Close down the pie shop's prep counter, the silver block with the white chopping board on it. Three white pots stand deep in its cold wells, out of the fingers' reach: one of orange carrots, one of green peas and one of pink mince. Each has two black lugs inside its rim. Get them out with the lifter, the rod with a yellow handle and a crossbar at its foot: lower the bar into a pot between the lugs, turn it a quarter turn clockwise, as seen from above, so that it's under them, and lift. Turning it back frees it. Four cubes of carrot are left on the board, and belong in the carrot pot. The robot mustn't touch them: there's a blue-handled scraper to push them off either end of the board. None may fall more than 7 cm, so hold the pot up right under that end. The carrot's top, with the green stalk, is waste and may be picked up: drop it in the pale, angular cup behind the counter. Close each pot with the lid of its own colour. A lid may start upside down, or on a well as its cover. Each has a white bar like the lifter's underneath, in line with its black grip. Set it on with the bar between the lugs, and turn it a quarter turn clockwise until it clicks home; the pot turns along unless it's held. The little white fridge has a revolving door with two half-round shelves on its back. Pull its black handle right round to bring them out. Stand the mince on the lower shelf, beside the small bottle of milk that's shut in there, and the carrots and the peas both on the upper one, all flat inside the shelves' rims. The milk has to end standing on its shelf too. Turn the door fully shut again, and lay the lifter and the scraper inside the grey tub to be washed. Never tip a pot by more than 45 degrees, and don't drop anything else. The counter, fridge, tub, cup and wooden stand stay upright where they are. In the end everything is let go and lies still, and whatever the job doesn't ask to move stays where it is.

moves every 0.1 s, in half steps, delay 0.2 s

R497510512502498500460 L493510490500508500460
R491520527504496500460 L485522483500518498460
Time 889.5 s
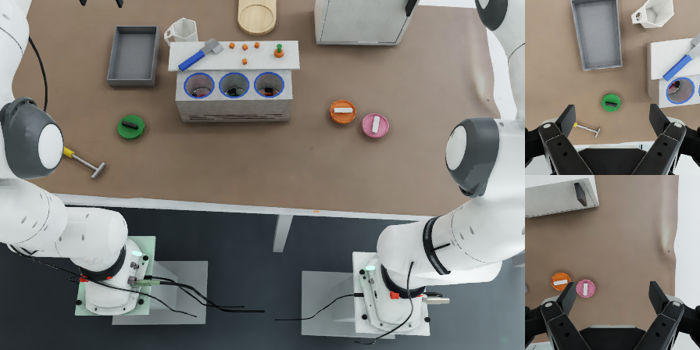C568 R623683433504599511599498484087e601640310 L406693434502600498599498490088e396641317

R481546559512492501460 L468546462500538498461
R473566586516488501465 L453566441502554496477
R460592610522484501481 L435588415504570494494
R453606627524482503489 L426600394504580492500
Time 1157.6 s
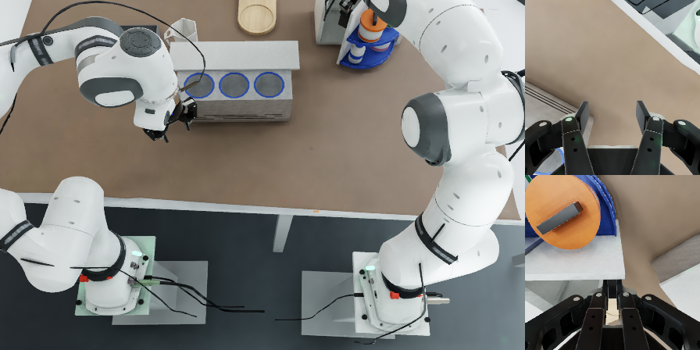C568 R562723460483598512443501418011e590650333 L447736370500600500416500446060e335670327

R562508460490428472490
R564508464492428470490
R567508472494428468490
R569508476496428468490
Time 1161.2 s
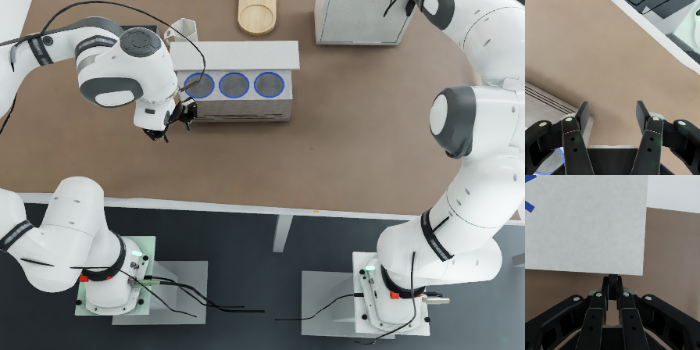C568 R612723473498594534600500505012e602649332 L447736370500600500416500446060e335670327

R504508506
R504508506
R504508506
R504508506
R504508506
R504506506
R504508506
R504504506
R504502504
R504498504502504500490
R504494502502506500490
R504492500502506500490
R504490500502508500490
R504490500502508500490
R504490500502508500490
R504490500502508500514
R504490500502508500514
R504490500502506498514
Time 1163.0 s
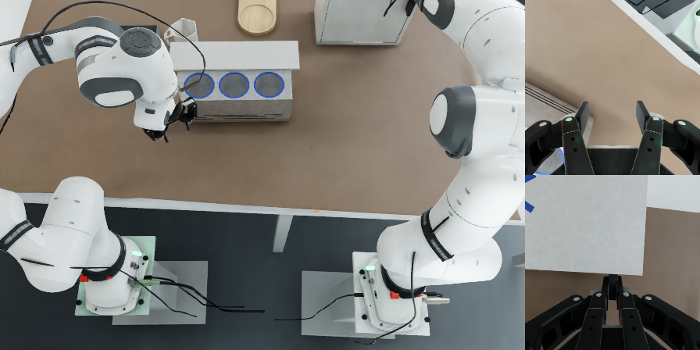C568 R612723473498594533600501505012e602650332 L447736370500600500416500446060e335670327

R502490500502504498507
R496490500
R494490500
R492492500
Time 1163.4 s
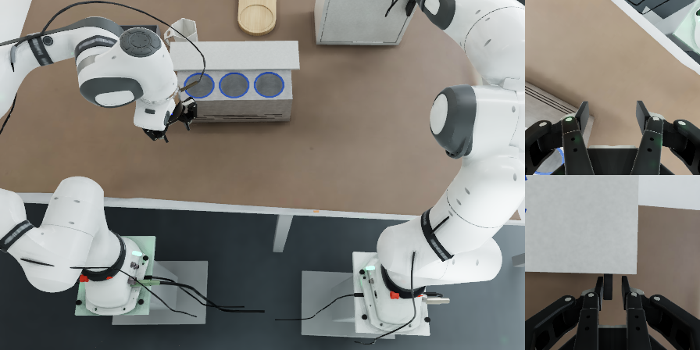C568 R614723473499594533600501502026e602650332 L447736370500600500416500446060e335670327

R492494498
R494496498
R498496496
R500496496
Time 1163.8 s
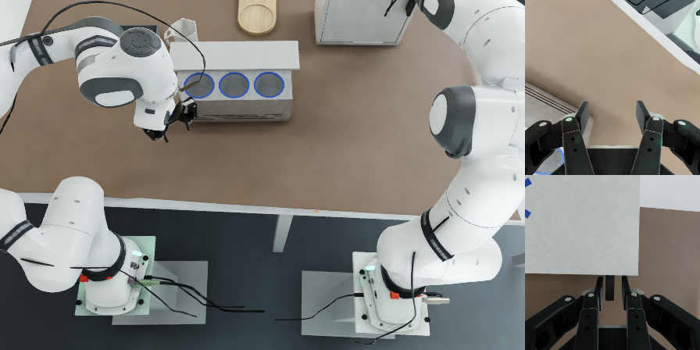C568 R613722473499594534600500502026e602650332 L447736370500600500416500446060e335670327

R502490494
R502484492
R501470484
R501460476
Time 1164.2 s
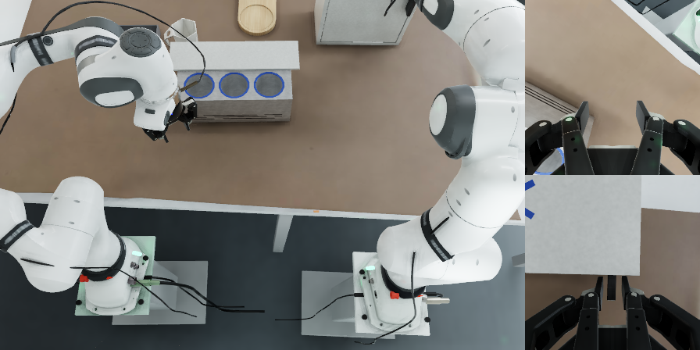C568 R613721473499594534600500502026e602649332 L447736370500600500416500446060e335670327

R499450446498500500534
R500446420496500500534
R499456406496500500534
R497472404496500500521
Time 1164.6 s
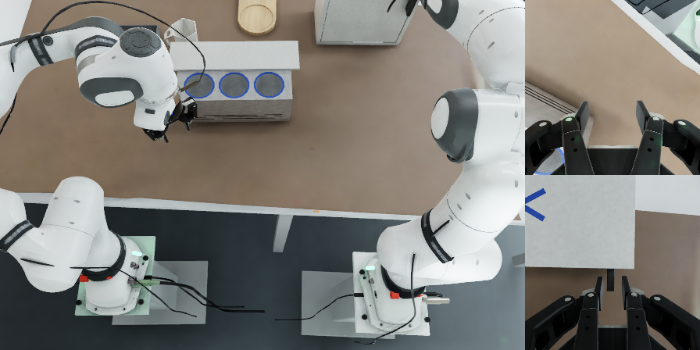C568 R613715471500594535600500502032e601647328 L447736370500600500416500446060e335670327

R495486414496498500508
R496498426
R497502440
R497506454
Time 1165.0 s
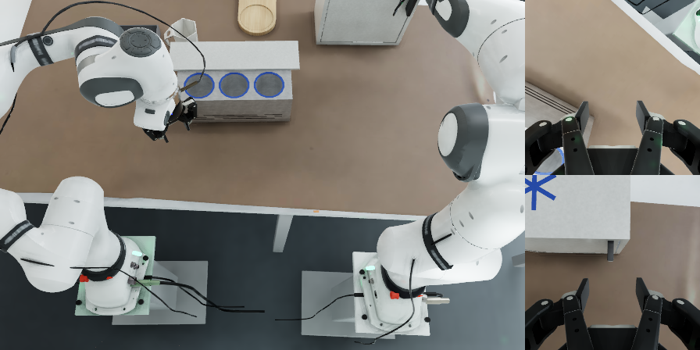C568 R613708460500594535600500501060e601643318 L447736370500600500416500446060e335670327

R496504462
R496504466
R496502468
R498502468
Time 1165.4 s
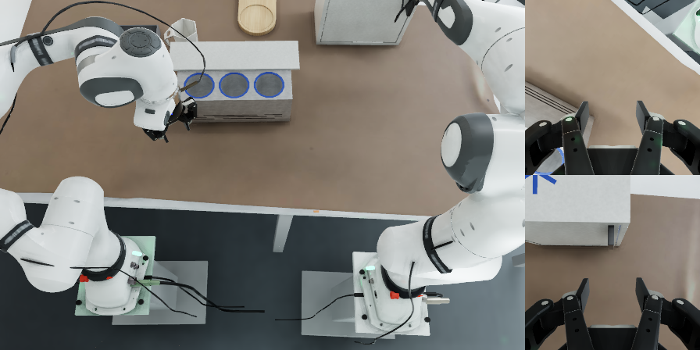C568 R613708455500594534600500501060e600641314 L447736370500600500416500446060e335670327

R498500466
R498500470
R497502474
R497504480
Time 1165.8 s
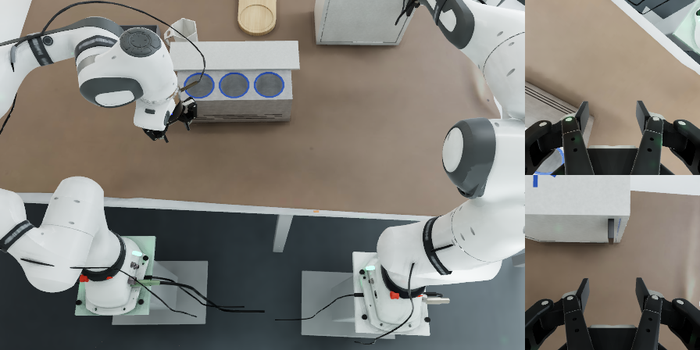C568 R613707452500594534600500500060e600640311 L447736370500600500416500446060e335670327

R497504484
R497504488
R497504490
R497504490
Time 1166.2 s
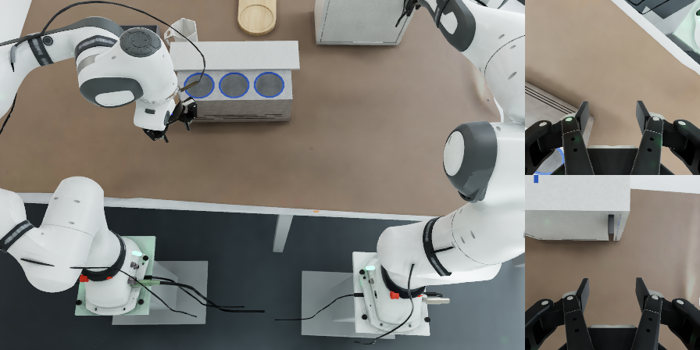C568 R613707451500594534600500500060e600640309 L447736370500600500416500446060e335670327

R498502492
R500500496
hold
hold
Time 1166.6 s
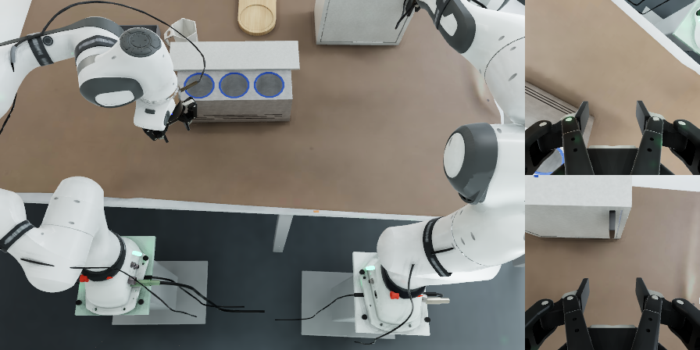C568 R613707449500594533600500501060e600640308 L447736370500600500416500446060e335670327

hold
hold
hold
hold
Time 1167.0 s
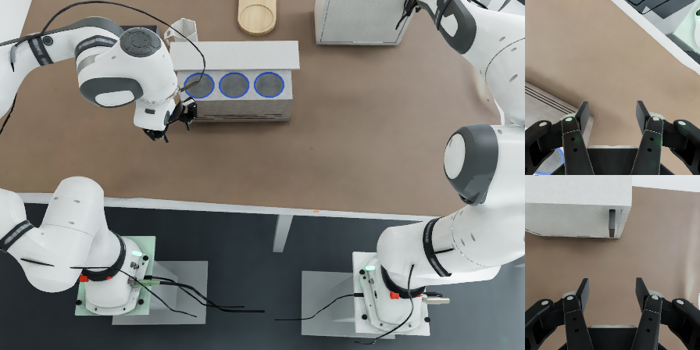C568 R613707449500594533600499502060e600639308 L447736370500600500416500446060e335670327

hold
hold
hold
hold
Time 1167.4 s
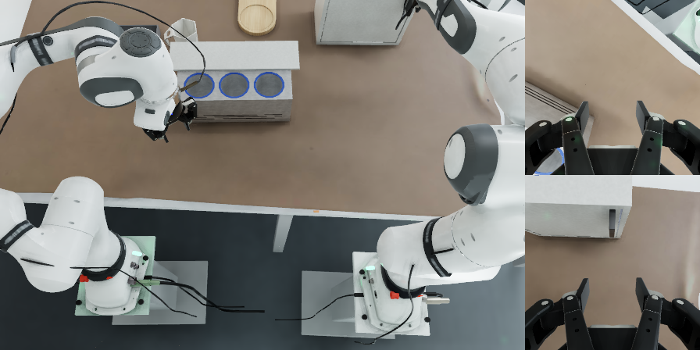C568 R613707449500594533600499502060e600639308 L447736370500600500416500446060e335670327

hold
hold
hold
hold
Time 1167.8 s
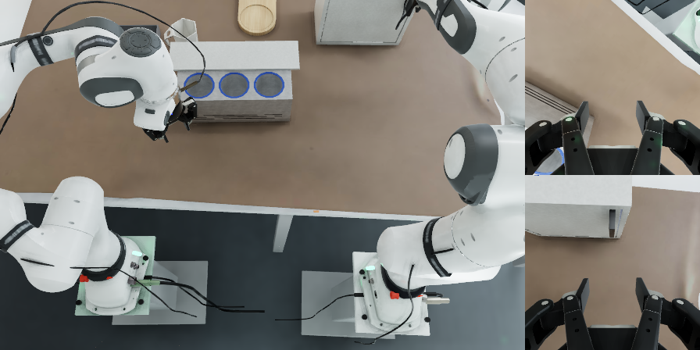C568 R613707449500594533600499502060e600639308 L447736370500600500416500446060e335670327

hold
hold
hold
hold
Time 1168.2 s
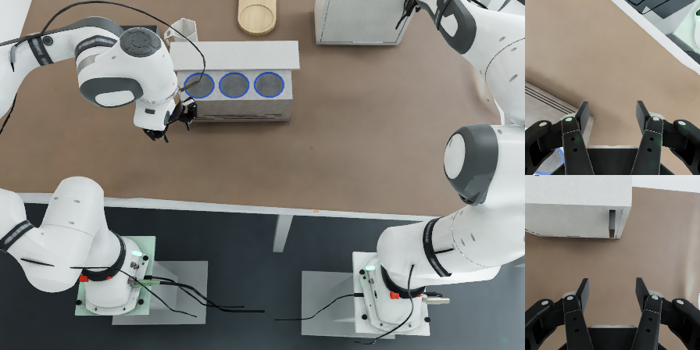C568 R613707449500594533600499502060e600639308 L447736370500600500416500446060e335670327

done
